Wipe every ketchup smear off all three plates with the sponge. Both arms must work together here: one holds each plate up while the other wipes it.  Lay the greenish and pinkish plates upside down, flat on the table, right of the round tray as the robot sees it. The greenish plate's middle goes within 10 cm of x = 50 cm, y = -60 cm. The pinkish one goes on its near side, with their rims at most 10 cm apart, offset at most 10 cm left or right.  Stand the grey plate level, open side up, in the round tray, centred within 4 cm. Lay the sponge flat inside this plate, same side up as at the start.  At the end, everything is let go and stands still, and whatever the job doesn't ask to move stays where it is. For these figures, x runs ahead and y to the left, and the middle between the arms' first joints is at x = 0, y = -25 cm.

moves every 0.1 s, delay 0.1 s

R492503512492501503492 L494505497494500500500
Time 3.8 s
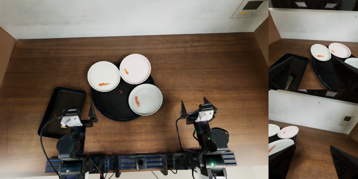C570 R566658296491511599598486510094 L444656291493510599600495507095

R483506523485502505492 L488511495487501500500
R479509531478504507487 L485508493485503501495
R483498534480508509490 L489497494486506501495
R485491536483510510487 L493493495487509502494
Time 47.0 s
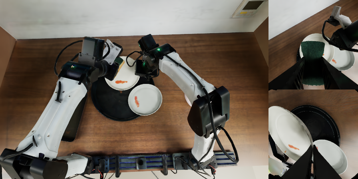C570 R508671333470594516595531499004 L481643330527579555587505451039

R515474498504501504497 L512514509496489500500
R510476499504500505497 L509511510498491500500
R506478500504499505497 L509508510499493501500
R506479499504499505497 L510509509499494501500
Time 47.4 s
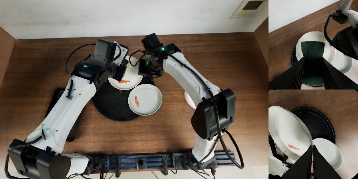C570 R511669333471594517596529498004 L486647330524580554590502457039

R505478500504499505497 L509509509499495501500
R505478500504500506497 L508508509500496501500
R503480501504500505497 L508508509500496501500
R500486499502499505497 L508509508500496502500
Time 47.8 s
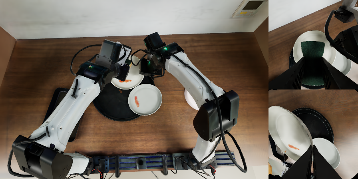C570 R513666333471594519595530498004 L489648331524580555591501459039

R497495499500499503497 L507511507499496502500
R497501499 L505510506499497502500
R498503500 L502509506498497502500
R499503500 L501509506498497502500
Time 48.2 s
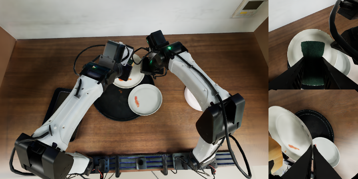C570 R513663333467592520594534499004 L491648331523580556592501460039

R500503501 L501508506498497502500
R500503501 L501507506499497502500
R500502501 L501506506499498502500
R500502501 L501504505
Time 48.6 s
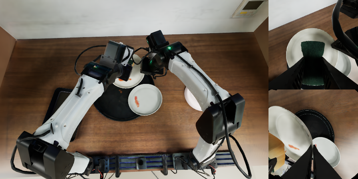C570 R513663333467592520594534499004 L491650331522581555592502461039

R500502501 L500499504
R500502501 L500495503
R500502501 L501495502
R500502501 L501498501
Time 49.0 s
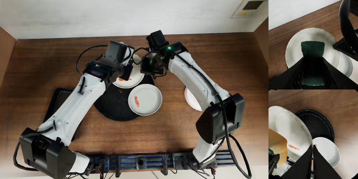C570 R513663333467592520594534499004 L491651333521581555592503462039

R500502501
R500502501
R500502501
hold
hold
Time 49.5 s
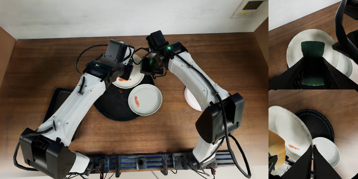C570 R513663333467592520594534499004 L492650333521581555592503462039

hold
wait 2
L500512501
L501524502498500500500
L499533501497500501500
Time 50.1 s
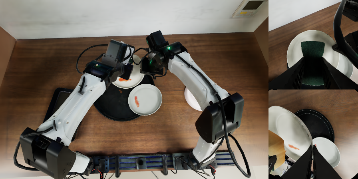C570 R513664333467592520594534499004 L492650334521580557592503462039

L496542496494500502500
L493539494495500502500
L490532494496500501500
L486527493497500501500
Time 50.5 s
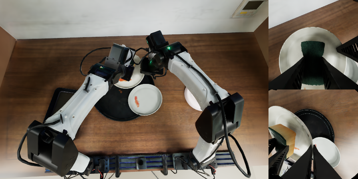C570 R513664333467592519594534499004 L493658335521580556592502462039

L482525492497500501500
L487520486497500501500
R499497500 L495516479497501501500
R498494499 L505511480497501501500
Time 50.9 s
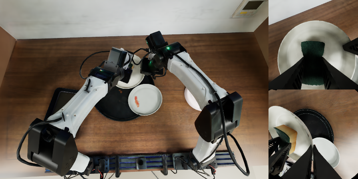C570 R513665333469593519595532498004 L490663334520581555593502463039

R497493499 L513508484
R497493499 L511507493
R497493499 L504505502
R497494499 L491505506
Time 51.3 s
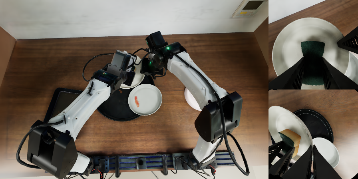C570 R513665333469593519595532498004 L494663332520581555592503461039

R497494499 L483505507
R497494499 L481506499
R498494499 L481508492
R498494499 L494508486
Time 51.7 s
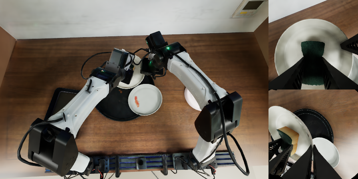C570 R513665333469593519595532498004 L492663334521581554593502462039

R498495500 L503509482
R499495500 L509508488
R500495500 L513507493
R500495500 L504505501
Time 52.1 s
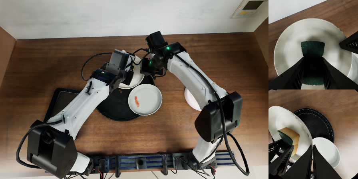C570 R513665333468593519595533498004 L493663332520581555592503462039

R500495500 L495502509
R500497500 L493505508498500500516
L494508504498500500516
L494509500497500500508
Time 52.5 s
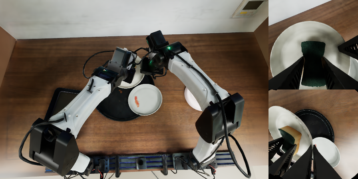C570 R512662333466592520594534499004 L494662334520581555593503462054

R502505501 L495507500
R502505501 L495506500
R502505501 L495506500
R502505501 L496505500
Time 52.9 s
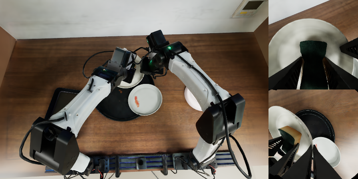C570 R512662333466592520594535499004 L494662334521581555593502462054

R502505501 L496505499
R501505501 L497505499499500502495
R501505501 L497504499499500502495
R501505501 L497504499499500502494
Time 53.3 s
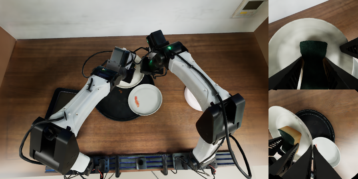C570 R512662333467592520594534499004 L494662334522581554592501462052

R501504501 L497504499500500502494
R500504500 L497504500500500502494
R500504500 L497504499500499501494
R500504500 L497503499500499501494
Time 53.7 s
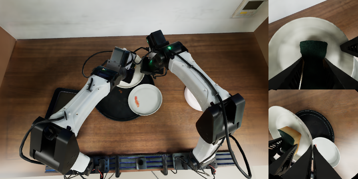C570 R513663333467592520594534499004 L493663334522582553592501461046

R500503500 L497503499500499501495
R500503500 L498503499500499501507
R500503500 L499503499
R500502500 L500502499
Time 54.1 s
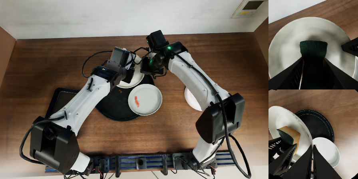C570 R513663333467592520594533499004 L493663334520582554592502461046

L500485496
L500468493
L501454489501505499500
L505440491506510498500
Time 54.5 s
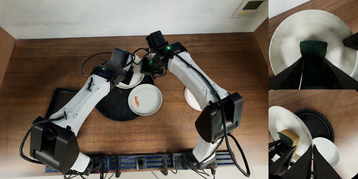C570 R513664333468593520594533498004 L490664330516587547592503461046

L510443490510517497500
L513449489513523496500
L515457481511527497500
L515467474508527498500
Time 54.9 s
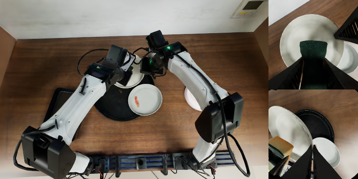C570 R513663333467592520594533499004 L490655327521585548585508448046

L514474477506522497500
L515469472505515496500
L516461465504510495500
L514462472504506495500
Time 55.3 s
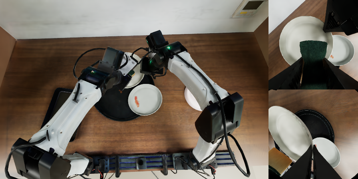C570 R513663333467592520594533499004 L491653321526585545577510437046

L515467483505505494500
L511477493504503494500
L511479495504503494500
L511479495504503494500
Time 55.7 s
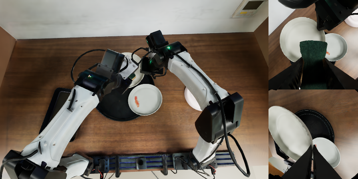C570 R513663333467592520594533499004 L492649316527585545575511435046

L511479495504503494500
L510480495504502495500
L508483497503502495500
L505489500502501497500
L503493502
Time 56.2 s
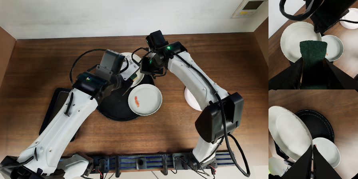C570 R513663333467592520594534499004 L494645315531583546574510433046

L502495502
L501497501
hold
hold
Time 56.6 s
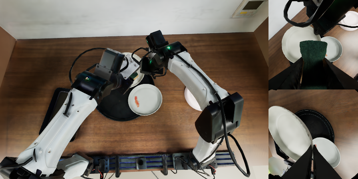C570 R513663333467592520594534499004 L494644315532582547574509433046

hold
R512494505503499493497
R524488511505498485497
R535480520508496479497
R539478529511496475497
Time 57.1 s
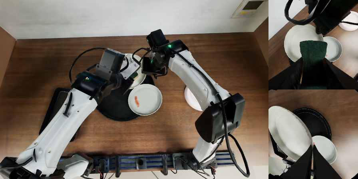C570 R516660332473594519596528499004 L495644315532582547574509433046

R530494524508496480497
R531503522505496477497
R536503521504496474497
R529502520504497479497
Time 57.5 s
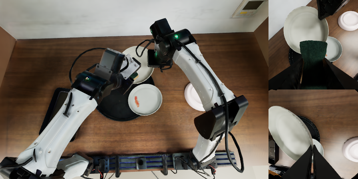C570 R525652338489596527599510505004 L495644315532582547574509433046

R533498522505497478497
R537496522505497475497
R542496526506496471497
R544496527506496469497
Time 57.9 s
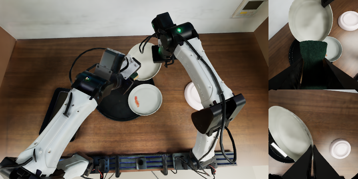C570 R534648343506594534599491507004 L495644315532582547574509433046

R545498526506496468497
R546499525505496467497
R545500525506497467497
R545503525505497466497
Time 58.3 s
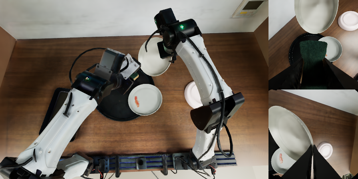C570 R545644350528586543593466509004 L495644315532582547574509433046

R546509521503498465497
R546510517501498465497
R546508514502498465497
R546503512503498465497
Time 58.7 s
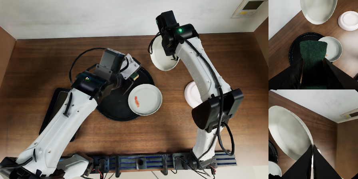C570 R556646358547571552581441507004 L495644315532582547574509433046

R546500508502498464497
R545498506502499464497
R544501505500500464497
R543506503498500464497
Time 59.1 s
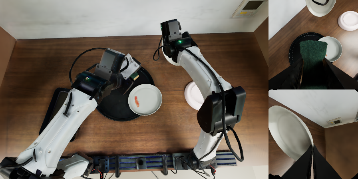C570 R566647366561549562562422500004 L495644315532582547574509433046

R543510501496501464497
R542513499494502463497
R540516499492502463497
R538523500489503463497
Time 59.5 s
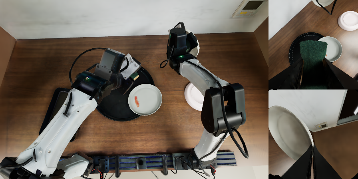C570 R578645372570518569539409485004 L495644315532582547574509433046

R534541503484503465497
R531556506480503467497
R523559507480502472497
R517553508482501477497
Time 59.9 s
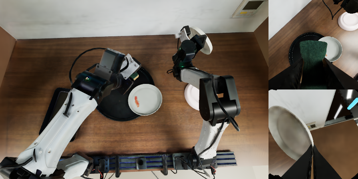C570 R591648373575491565507403478004 L495644315532582547574509433046

R512549509485500481497
R510546509488499484497
R507537508490499489497
R502525507492499493497
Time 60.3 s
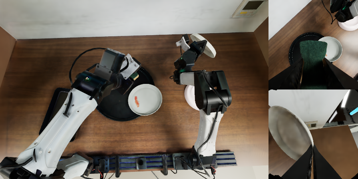C570 R595658374574485566493401485004 L495644315532582547574509433046

R495516502493499498514
R491516498493499503500
R487521493490499507500
R484519486491499511492
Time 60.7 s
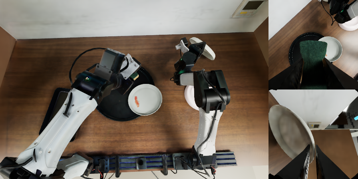C570 R594665375573492568492400498016 L495644315532582547574509433046

R479519482492500515500
R478522479492501518500
R479532478490502519507
R479545478489502520507
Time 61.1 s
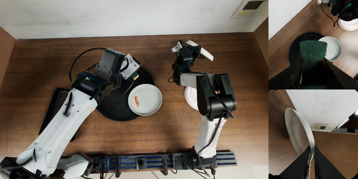C570 R589666371571510569503401510011 L495644315532582547574509433046

R481552480489503520509
R484542483492503520505
R486535489494503521508
R485530496495503521506
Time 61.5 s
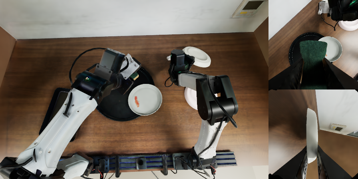C570 R584683363569539561522408533024 L495644315532582547574509433046

R487531500495502520519
R490530504495501518516
R493530504494501515518
R496528504494501512511
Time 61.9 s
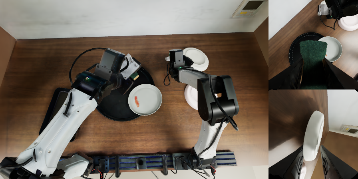C570 R580689362560555558538417540048 L495644315532582547574509433046

R496525499496502508506
R493522495497502505500
R486518487497502502500
R480516479497502501500
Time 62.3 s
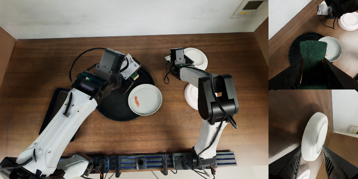C570 R580692362557561556544420541054 L495644315532582547574509433046

R479495478496505505500
R484473479496510508500
R487451485501516513500
R482442491507519518500
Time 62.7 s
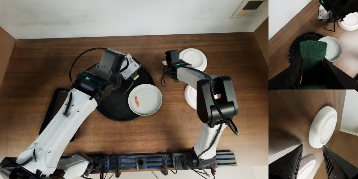C570 R575689352557571542551430549054 L495644315532582547574509433046

R474458484507519519494
R470476477506518519495
R473491478504515516500
R474495476503515515500
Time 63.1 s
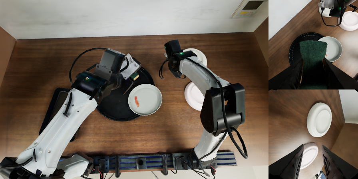C570 R569677345551578535568438539049 L495644315532582547574509433046

R474493473502516515500
R475492476502515514500
R473490476502515514492
R473491472501515515492
